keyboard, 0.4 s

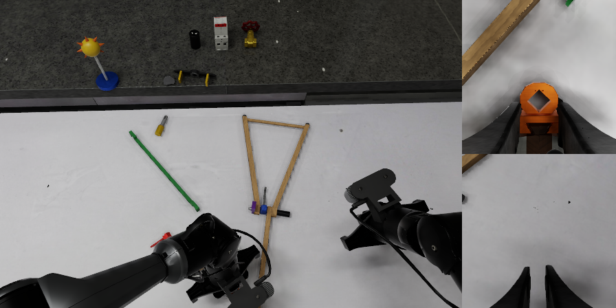R 256 585 179, -4 91 42, 90 -14 40, 8. L -2 696 71, 13 97 -20, -83 0 -55, 27. Camera 710, 0 88 48, 100 0 0

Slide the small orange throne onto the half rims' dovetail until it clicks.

R> x1 L> r3 z13
